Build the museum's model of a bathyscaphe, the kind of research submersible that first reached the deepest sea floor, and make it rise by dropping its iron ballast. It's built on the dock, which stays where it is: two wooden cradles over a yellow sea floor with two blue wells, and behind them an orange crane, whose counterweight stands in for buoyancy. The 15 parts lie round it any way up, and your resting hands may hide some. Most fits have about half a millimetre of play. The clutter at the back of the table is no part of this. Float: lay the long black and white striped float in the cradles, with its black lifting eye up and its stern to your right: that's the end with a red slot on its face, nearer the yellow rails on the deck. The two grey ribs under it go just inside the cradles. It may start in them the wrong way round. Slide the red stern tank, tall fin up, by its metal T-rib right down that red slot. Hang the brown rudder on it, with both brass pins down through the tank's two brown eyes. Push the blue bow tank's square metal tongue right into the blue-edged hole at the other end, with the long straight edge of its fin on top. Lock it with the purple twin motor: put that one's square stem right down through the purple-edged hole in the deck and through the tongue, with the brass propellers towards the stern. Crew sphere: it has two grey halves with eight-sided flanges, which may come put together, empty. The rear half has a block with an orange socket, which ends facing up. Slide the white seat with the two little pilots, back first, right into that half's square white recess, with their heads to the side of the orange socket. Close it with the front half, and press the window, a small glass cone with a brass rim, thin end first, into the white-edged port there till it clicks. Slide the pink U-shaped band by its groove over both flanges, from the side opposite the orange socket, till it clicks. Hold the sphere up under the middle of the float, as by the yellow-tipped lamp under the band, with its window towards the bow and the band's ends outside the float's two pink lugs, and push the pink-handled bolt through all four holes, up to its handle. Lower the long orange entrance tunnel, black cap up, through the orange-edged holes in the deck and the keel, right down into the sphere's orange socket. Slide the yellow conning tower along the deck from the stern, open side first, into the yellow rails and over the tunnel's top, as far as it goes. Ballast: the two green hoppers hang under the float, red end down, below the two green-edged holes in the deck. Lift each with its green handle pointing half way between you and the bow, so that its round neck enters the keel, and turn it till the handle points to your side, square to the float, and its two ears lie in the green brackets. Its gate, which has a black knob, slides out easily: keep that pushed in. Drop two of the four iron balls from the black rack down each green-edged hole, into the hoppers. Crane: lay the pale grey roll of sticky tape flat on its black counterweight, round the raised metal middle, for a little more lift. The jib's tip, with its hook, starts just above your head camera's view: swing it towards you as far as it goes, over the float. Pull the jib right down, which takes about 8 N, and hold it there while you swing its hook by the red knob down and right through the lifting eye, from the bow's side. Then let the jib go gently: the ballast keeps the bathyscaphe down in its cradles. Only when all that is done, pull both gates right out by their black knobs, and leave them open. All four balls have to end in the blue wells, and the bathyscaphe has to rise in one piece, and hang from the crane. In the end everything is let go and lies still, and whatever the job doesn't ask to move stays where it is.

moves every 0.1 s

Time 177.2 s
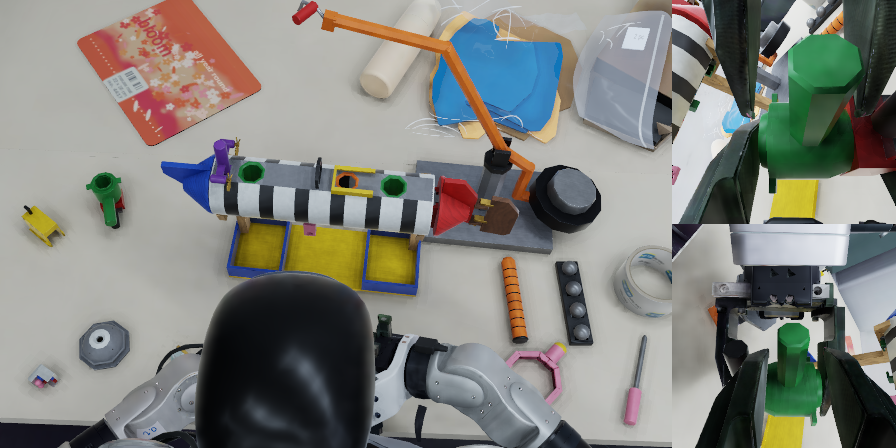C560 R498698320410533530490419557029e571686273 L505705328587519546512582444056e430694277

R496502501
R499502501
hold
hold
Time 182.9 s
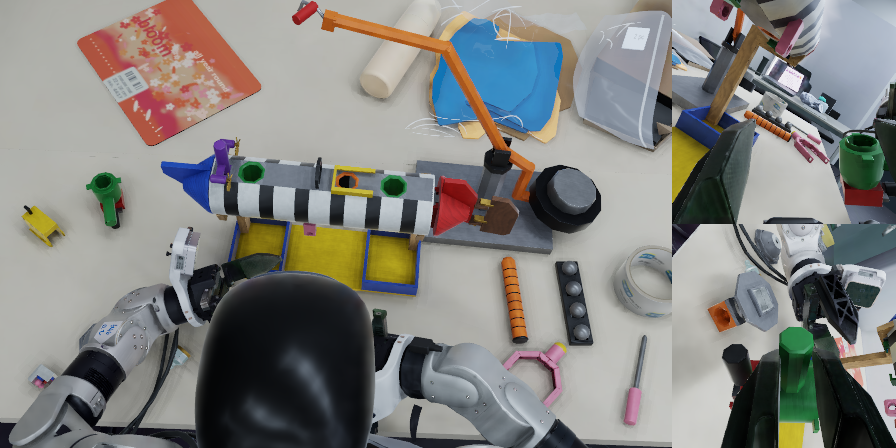C560 R497699320411534531489419557015e571687274 L487696343594473519502447415066e433691294

L495498513491501494500
L496498512493500495500
L496497511494500496500
L496497511494500496500
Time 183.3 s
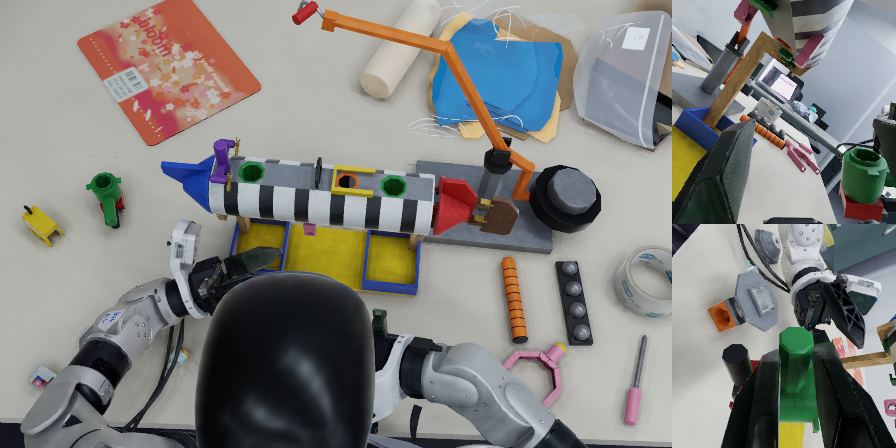C560 R497699320411534531489419557015e571687274 L487696346593470521498440420066e435691297

L496497511494500496500
L497497509496500496500
L497497506
L497497504
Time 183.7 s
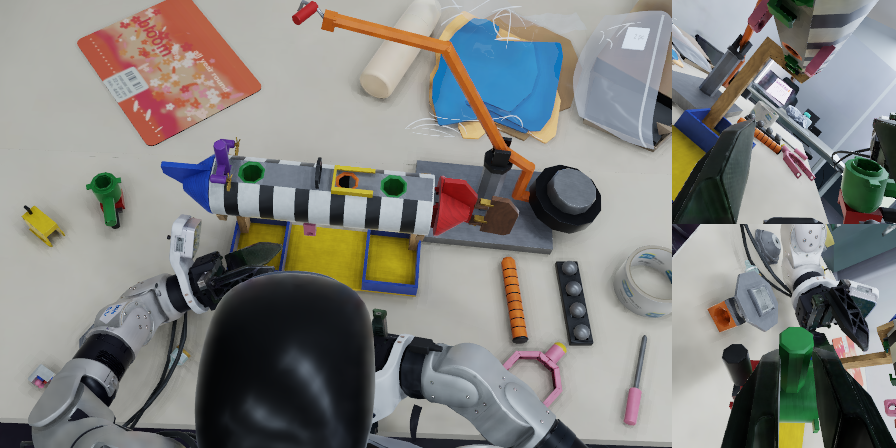C560 R497699320411534531489419557015e571687274 L487696348592468521496436423066e436691299

L498497503
L498497503
L499497502
L499498502
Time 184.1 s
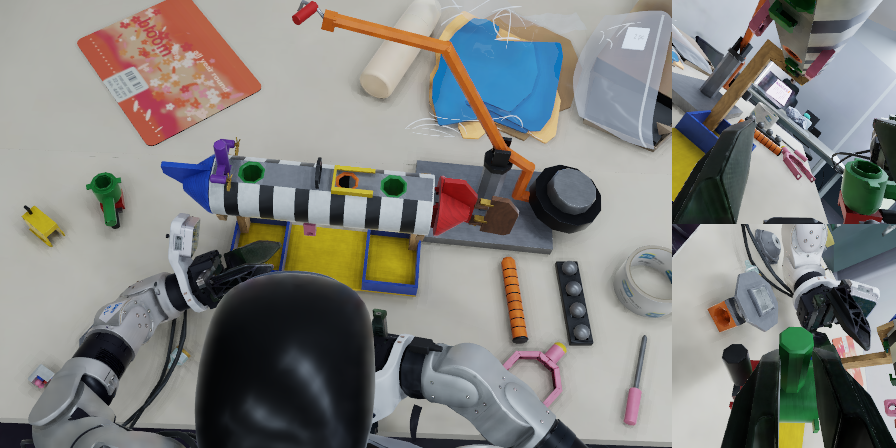C560 R497699320411534531489419557015e571687274 L486696348592468522495436423066e436691299

L499498501
hold
hold
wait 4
R503499507
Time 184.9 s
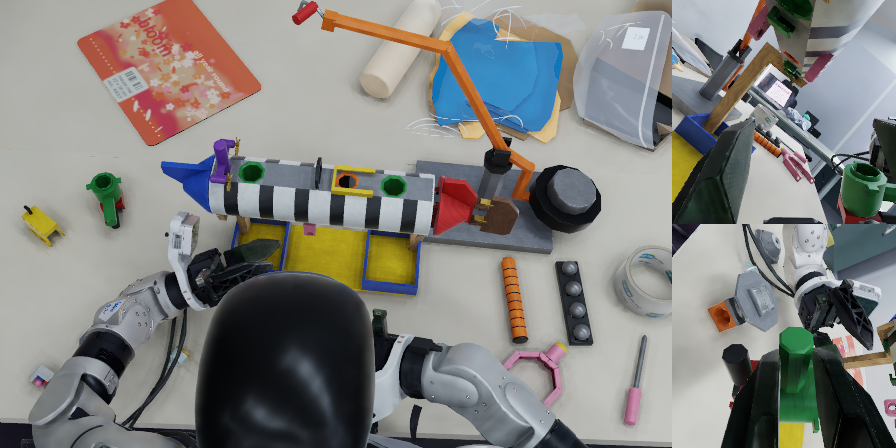C560 R497699320411534531489419557015e571687274 L486695349592467522495437423066e436691299

R506497514
R509497521504505499500
R511499523507510499500
R512500525512515498500
